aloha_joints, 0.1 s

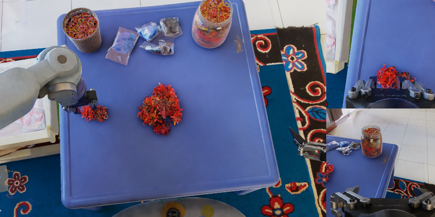R joints -110 77 72 135 18 -33 -39, 302 -334 191, 78 22 -58, 26 -97 -1, 104. L joints -12 -44 69 -92 -149 28 -64, 435 210 17, 1 0 -100, 15 -99 0, 37. Camera 117 26 994, 29 -3 -96, -11 -99 0
[-0.207, -0.762, 1.201, -1.609, -2.607, 0.481, -1.111, 0.36, -1.923, 1.348, 1.256, 2.354, 0.318, -0.568, -0.682, 1.00]

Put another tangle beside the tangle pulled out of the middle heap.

[-0.216, -0.755, 1.198, -1.619, -2.619, 0.482, -1.125, 0.36, -1.923, 1.348, 1.256, 2.354, 0.318, -0.568, -0.682, 1.00]
